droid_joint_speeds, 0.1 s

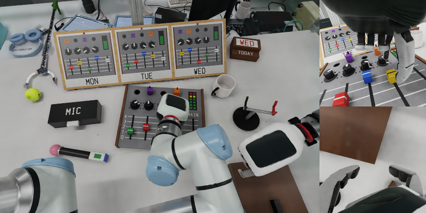R joints 45 -95 141 -200 -143 -147, 208 -320 149, 0 0 -100, -26 97 0, 51, tips 30 98 209, 31 163 208, 11 102 144, -14 105 142, -31 108 141. L joints -8 -163 -78 71 42 97, 435 -107 89, 3 -1 -100, 98 -21 3, 74, tips -34 81 217, -38 169 216, -14 98 148, 10 103 143, 26 109 141. Camera 157 -4 779, 46 -5 -89, -12 -99 0

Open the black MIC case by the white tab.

[0.00, 0.00, 0.00, 0.00, 0.00, 0.00, 0.44, 0.000, 0.000, 0.000, 0.000, 0.000, 0.000, 0.000, 0.000, 0.000, 0.000, 0.000, 0.000, 0.000, 0.000, 0.000, 0.00, -0.02, -0.06, 0.08, 0.00, 0.00, 0.15, 0.000, 0.000, 0.000, 0.000, 0.000, 0.000, 0.000, 0.000, 0.000, 0.000, 0.000, 0.000, 0.000, 0.000, 0.000]
